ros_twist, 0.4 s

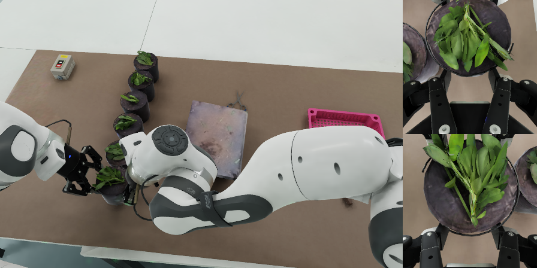R 293 248 88, 4 45 -89, 100 -10 0, 56. L 301 332 91, -4 -47 -88, -100 9 0, 56. Camera -10 5 864, 54 6 -84, 9 -100 -1

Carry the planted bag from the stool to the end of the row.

right_twist: {linear: {x: 0.006, y: -0.015, z: -0.050}, angular: {x: -0.01, y: -0.01, z: 0.00}}
right_gripper: {position: 0.056}
left_twist: {linear: {x: 0.010, y: 0.017, z: -0.051}, angular: {x: -0.01, y: -0.01, z: 0.00}}
left_gripper: {position: 0.056}
